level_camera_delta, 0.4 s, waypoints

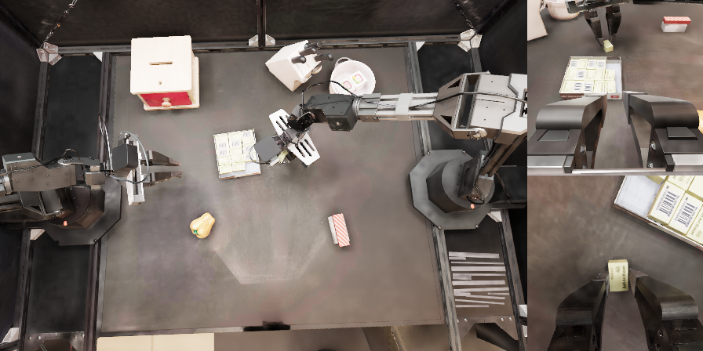R 50 895 252, -25 95 -19, -59 0 81, 19. L -199 794 193, 89 43 14, 15 -1 -99, 13. Camera 917, 0 98 22, 100 0 0

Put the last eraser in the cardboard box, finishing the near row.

R495462495501506505486 L500500500500500500501
